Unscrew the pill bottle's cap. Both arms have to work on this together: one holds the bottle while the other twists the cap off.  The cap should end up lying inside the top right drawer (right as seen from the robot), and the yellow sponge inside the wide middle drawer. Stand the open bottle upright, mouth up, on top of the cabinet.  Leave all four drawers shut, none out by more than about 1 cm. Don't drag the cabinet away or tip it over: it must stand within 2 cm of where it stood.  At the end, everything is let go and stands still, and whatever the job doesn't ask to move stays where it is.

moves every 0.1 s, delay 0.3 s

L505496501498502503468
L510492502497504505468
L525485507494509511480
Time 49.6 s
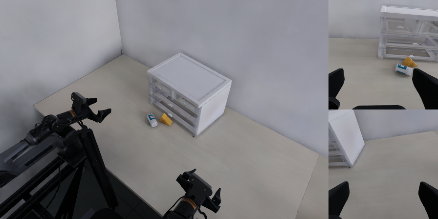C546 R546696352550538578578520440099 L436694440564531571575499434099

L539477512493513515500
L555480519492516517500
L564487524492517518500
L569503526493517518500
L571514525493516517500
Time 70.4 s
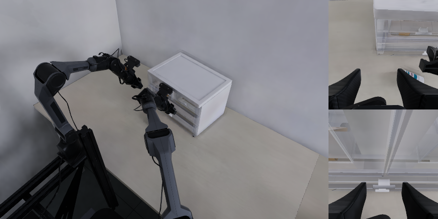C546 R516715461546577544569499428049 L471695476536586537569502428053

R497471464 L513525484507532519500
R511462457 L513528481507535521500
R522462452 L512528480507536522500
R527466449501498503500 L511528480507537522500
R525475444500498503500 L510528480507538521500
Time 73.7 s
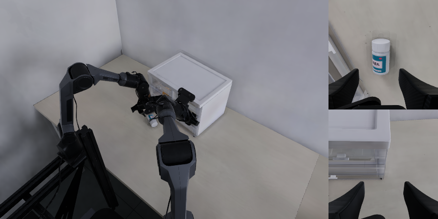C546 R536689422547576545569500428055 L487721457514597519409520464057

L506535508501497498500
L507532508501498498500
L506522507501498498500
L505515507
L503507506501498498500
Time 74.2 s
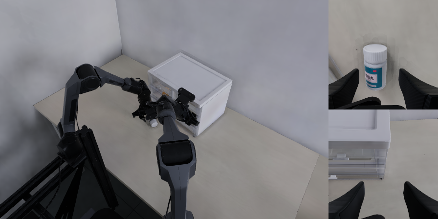C546 R536689422547576545569500428055 L487732457511598519409518463057

L502503505501498498500
L502500504501498497460
L502500504500498498460
L502500503500498498472
L501499503500498498480
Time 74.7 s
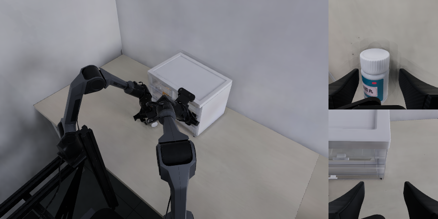C546 R536689422547576545569500428055 L488737458511597519409518463044

L501499503500499498480
L501500502500499499480
L500493499
L499487497
L497473498501498497490
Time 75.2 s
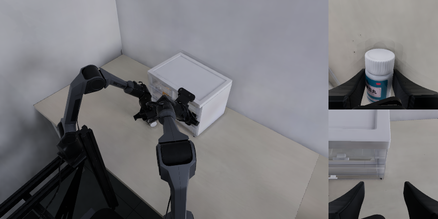C546 R536689422547576545569500428055 L488737459512597520409519463036

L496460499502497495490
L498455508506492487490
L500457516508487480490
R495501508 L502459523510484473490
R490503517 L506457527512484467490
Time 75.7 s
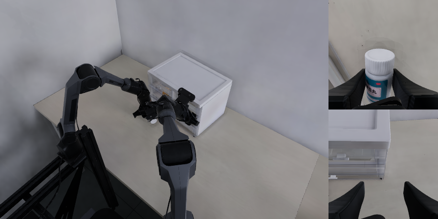C546 R536689422547576545569500428055 L488730460517596522411524461036

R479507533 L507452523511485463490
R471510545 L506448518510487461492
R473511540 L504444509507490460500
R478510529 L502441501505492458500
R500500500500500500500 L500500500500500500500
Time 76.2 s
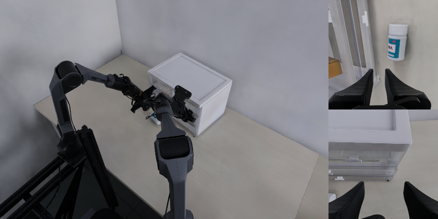C546 R531691430546576546571500429055 L487715468544581540437559449016

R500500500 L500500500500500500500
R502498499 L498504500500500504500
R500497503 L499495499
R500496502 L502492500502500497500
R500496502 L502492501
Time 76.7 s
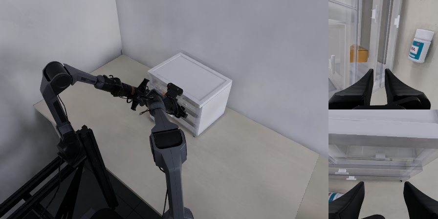C546 R525696437546576545571499430055 L486707469558567547458574447016

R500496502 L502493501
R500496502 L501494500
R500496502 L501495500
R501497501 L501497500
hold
